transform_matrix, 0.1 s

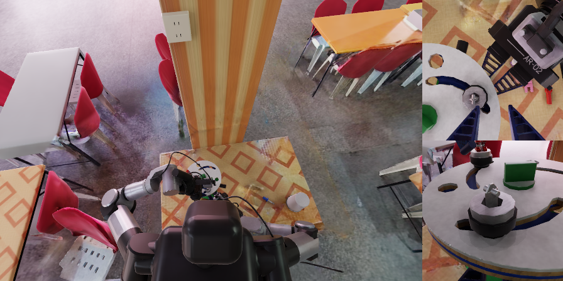R 305 4 200, 68 68 -27, 71 -70 2, 16. L 282 17 302, 2 -53 -85, -100 -3 0, 31. Camera 37 -32 1314, 48 2 -88, 0 -100 -2
right matrix: 0.175 0.709 0.683 0.305 0.202 -0.705 0.680 0.004 0.964 0.019 -0.266 0.200; gripper: 0.016
left matrix: 0.030 -0.999 0.016 0.282 -0.850 -0.034 -0.526 0.017 0.526 0.002 -0.851 0.302; gripper: 0.031

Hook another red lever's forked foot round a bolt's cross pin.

right matrix: 0.174 0.710 0.682 0.305 0.202 -0.704 0.681 0.004 0.964 0.019 -0.266 0.200; gripper: 0.000
left matrix: 0.026 -1.000 0.012 0.255 -0.852 -0.028 -0.522 0.024 0.523 0.003 -0.853 0.289
